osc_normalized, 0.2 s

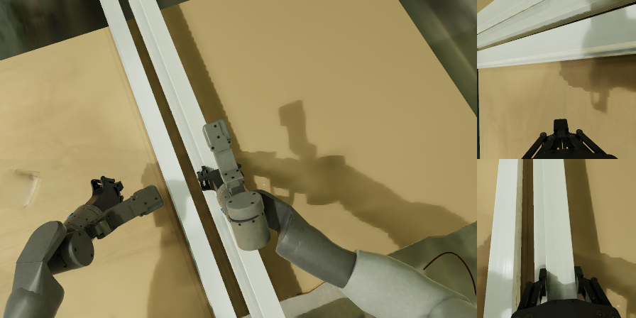R 564 -43 73, 71 -1 -71, -2 -100 -1, 36. L 600 156 74, 60 -38 -70, -77 -6 -63, 0. Camera 187 58 1008, 37 -15 -92, -38 -93 0

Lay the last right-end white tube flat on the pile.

[0.003, 0.039, -0.020, 0.000, 0.000, 0.000, 1.00, 0.000, 0.000, 0.000, 0.000, 0.000, 0.000, 1.00]
